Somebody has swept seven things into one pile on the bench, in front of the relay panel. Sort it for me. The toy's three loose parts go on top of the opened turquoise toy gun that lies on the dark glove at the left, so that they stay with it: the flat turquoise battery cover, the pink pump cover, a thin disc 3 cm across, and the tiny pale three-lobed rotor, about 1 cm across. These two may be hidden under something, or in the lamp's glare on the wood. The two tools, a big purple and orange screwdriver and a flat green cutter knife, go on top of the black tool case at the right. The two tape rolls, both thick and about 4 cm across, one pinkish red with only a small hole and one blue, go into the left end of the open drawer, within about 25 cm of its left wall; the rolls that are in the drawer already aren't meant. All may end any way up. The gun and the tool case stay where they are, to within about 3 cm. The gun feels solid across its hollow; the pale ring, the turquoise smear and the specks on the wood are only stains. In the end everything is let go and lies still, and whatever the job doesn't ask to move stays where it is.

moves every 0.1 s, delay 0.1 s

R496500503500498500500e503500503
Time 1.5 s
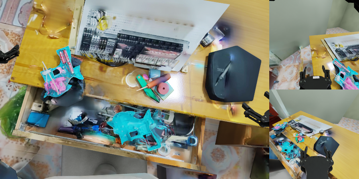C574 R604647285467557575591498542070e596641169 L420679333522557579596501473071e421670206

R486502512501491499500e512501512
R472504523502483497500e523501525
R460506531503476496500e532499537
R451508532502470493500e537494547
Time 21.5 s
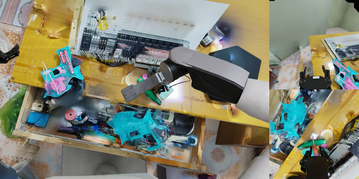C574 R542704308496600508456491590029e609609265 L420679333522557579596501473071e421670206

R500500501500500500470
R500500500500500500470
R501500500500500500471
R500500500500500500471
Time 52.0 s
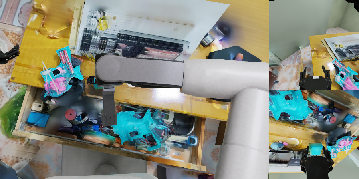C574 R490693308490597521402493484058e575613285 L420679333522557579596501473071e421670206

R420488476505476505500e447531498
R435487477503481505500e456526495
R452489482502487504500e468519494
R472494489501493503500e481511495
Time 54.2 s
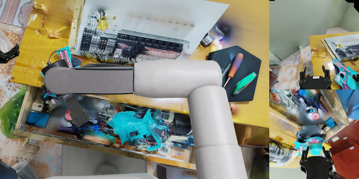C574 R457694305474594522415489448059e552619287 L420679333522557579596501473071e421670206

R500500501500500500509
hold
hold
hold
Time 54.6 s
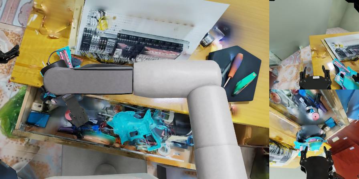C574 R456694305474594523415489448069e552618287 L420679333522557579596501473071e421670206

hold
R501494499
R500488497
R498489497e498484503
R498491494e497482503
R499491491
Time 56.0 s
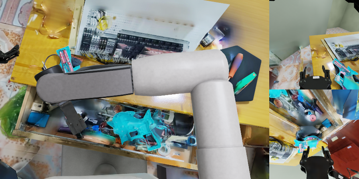C574 R456687299474594523415489449052e551608289 L420679333522557579596501473071e421670206

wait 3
R504500502500501500500e503500500
R516502509500504499500e513500501
R533504520500508498500e526501501
R550505528500512498500e540502500
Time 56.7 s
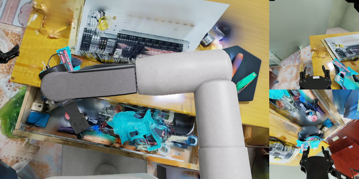C574 R460687302476594524413490451052e555608289 L420679333522557579596501473071e421670206

R564507530499515498500e551503497
R576508529499517497500e558503493
R584509525499519497500e562503487
R587508518498520497500e563503480
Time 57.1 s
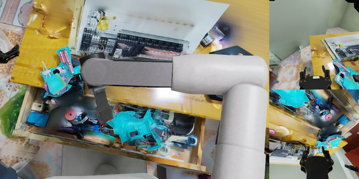C574 R487690313485595527404493472052e574609286 L420679333522557579596501473071e421670206

R588508511498521496500e561502474
R584506503498520497500e557501470
R578505495498518497500e552500467
R569504491498516497500e544500467
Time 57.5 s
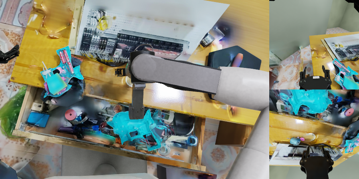C574 R522692315497596528400497500052e598609275 L420679333522557579596501473071e421670206

R556503489498514498500e535500470
R542502490499511499500e525499476
R524502493499506499500e514499485
R510501497e505500494
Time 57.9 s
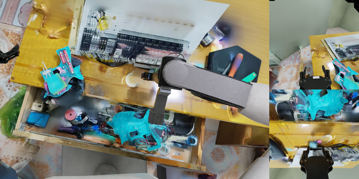C574 R542693311504597526401500517052e610609264 L420679333522557579596501473071e421670206

R502500499
hold
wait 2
R501504503
R501509508
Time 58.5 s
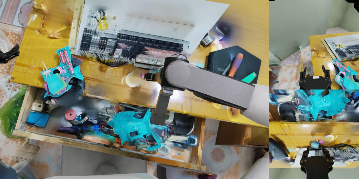C574 R544693311505597525402500518052e611608263 L420679333522557579596501473071e421670206

R501507508
R502508507e495490506
R501510509e494488508
R503505510
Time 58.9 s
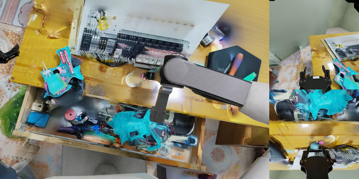C574 R544697313504597525402500518052e610608264 L420679333522557579596501473071e421670206

R502506508
R501510508
R501509505e495494505
R501510503e494493506
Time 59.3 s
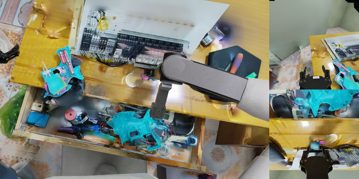C574 R544700316504597525402500518052e608607266 L420679333522557579596501473071e421670206

R502510506
R502508504
R501507502
R500508503
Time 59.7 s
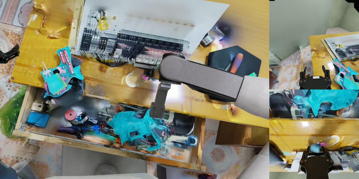C574 R545703317505597525402500518052e607606268 L420679333522557579596501473071e421670206

R500507502
R501505501e496494504
R501503501e497493503
R501499504
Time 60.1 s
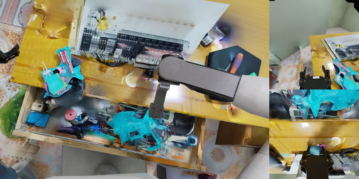C574 R545706317504597525402500518052e606606269 L420679333522557579596501473071e421670206

R500499503501500500494
R500500502501500500494
R500500502500500500488
R500499501500500500488
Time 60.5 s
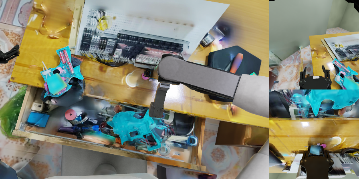C574 R545706318505597525402500518045e606605269 L420679333522557579596501473071e421670206

R500499501500500500488
R500500501500500500488
R500500500500500500494
R500500500500500500494
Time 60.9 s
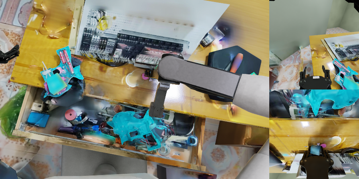C574 R545706318505597525402500518042e606605269 L420679333522557579596501473071e421670206

R500494498500500500494
R499489496500500500504
R499487494
R499487493
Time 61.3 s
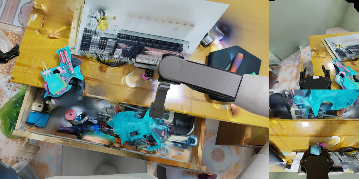C574 R545703317505597525402500518042e606604268 L420679333522557579596501473071e421670206

R499488491
R498489490e502488498
R498490489e501487499
R498490490
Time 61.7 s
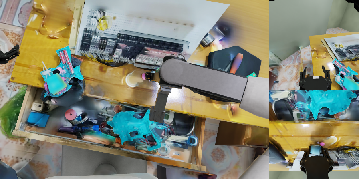C574 R544699313505597525402500518042e607601267 L420679333522557579596501473071e421670206

R499494493
R500498497
hold
hold
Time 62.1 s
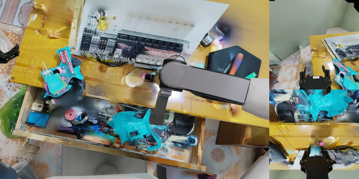C574 R543697311505597525402500518042e606600268 L420679333522557579596501473071e421670206

R471503484498490502500e491506509
R406507444494468510500e467523528
R359505399490452518500e447539538
R410502424492470512500e464529524
R447497445494482508500e476522512
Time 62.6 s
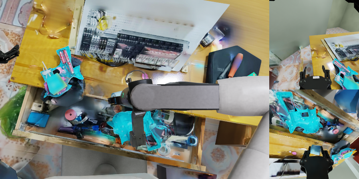C574 R507698289481597516404485476042e596607276 L420679333522557579596501473071e421670206

R473497473498490505500e487512506
R488499485498495502500
R499501498
hold
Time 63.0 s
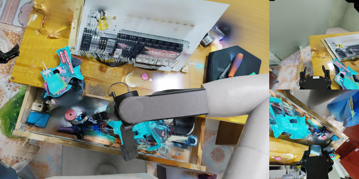C574 R497697279474596509409479465042e591612279 L420679333522557579596501473071e421670206

hold
hold
R496508503e495505502
R484527507500501500500e482516506
R473549509e467528509
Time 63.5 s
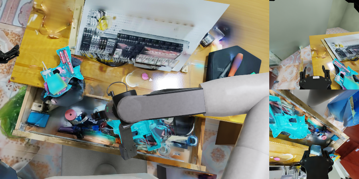C574 R495700281474596510408479466042e588614280 L420679333522557579596501473071e421670206

R468561506e458534508
R470558501e460533504
R479540497e472524500
R491518496e488511499
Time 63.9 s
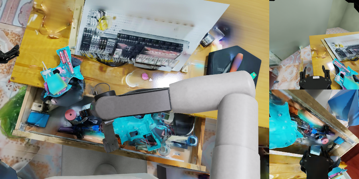C574 R484720285474596510408479466042e575624283 L420679333522557579596501473071e421670206

R497505498
hold
hold
hold
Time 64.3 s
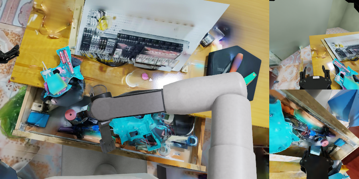C574 R482723284475596510408479466042e572627283 L420679333522557579596501473071e421670206

hold
R499506500
R497511501
R498510500
R498509500
R498510500
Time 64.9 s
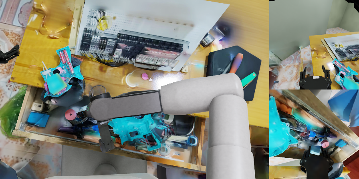C574 R481727285474596510408479466042e571629283 L420679333522557579596501473071e421670206

R498510500
R498508500
R498507500
R499504499
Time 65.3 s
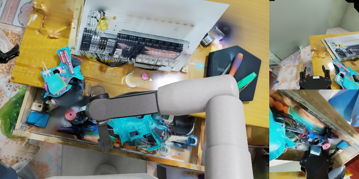C574 R480730285474596510408479466042e569630283 L420679333522557579596501473071e421670206

hold
R500500499500499500514
R500500500500499500513
R500500500500500500509
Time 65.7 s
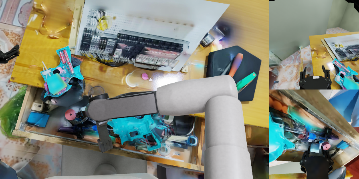C574 R480731285474596510408479466049e569631282 L420679333522557579596501473071e421670206

hold
hold
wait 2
R502494499
R503488499
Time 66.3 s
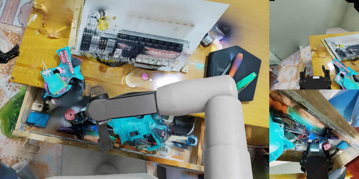C574 R480731285475596509408479466054e569631282 L420679333522557579596501473071e421670206

R503487500
R503487501
R504486500
R503487500
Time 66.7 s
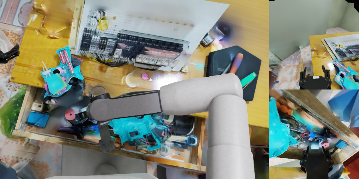C574 R482726284475596509408479466054e571629283 L420679333522557579596501473071e421670206

R501492501
R500497501
hold
hold
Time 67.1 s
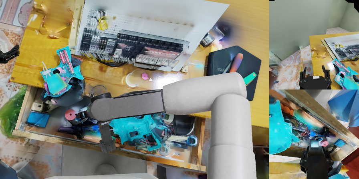C574 R482724284475596510408479466054e573626283 L420679333522557579596501473071e421670206

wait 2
R505491501e507495500
R516472500e521483500
R527451497e535471498
R532439494e543465494
R530443492e540467490
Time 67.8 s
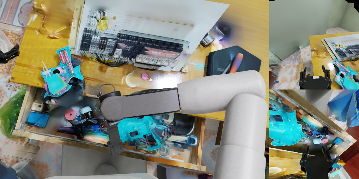C574 R490710282475596509408479466054e581620282 L420679333522557579596501473071e421670206

R520461494e527477491
R509483499e512490496
R502496501
hold
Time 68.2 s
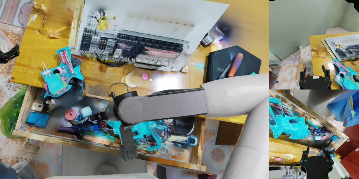C574 R497697279474596510408479466054e591612279 L420679333522557579596501473071e421670206

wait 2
R520504526504504497500e511492495
R569509581512514490500e532477483
R615507617516523485500e547467470
R580500575510517491500e531479479
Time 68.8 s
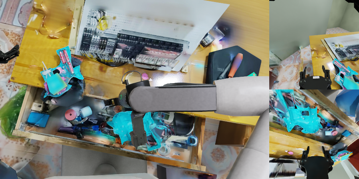C574 R515700299485597522404491475054e597607275 L420679333522557579596501473071e421670206

R554496543506511495500e519488485
R527498520503505497500e509494492
R514499510502503498500
hold
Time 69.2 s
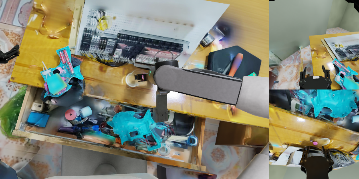C574 R536699315497595531401500489054e606602269 L420679333522557579596501473071e421670206

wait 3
R501500500500500500494
R501500500500500500494
R500500500500500500493
hold
